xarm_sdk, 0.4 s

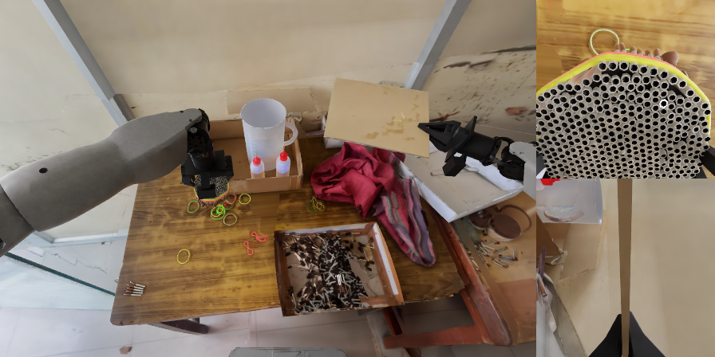R 634 -313 301, 50 87 0, 0 0 100, 4. L 570 234 155, -1 1 -100, -19 98 2, 87. Base. Head 0 57. Camera 161 60 783, 55 2 -83, 1 -100 -2
right.set_servo_cartesian([634.3, -312.6, 301.3, 89.9, 0.0, 150.0])
right.set_gripper_position(36)
left.set_servo_cartesian([569.7, 233.8, 154.7, 179.1, -0.5, -169.2])
left.set_gripper_position(819)
base.move(0.0, 0.0, 0.0)
head.move(0.0, 56.9)

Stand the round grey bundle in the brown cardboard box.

right.set_servo_cartesian([634.5, -312.5, 301.3, 89.9, 0.1, 149.9])
right.set_gripper_position(0)
left.set_servo_cartesian([628.3, 229.6, 154.5, 179.3, -0.3, -172.4])
left.set_gripper_position(567)
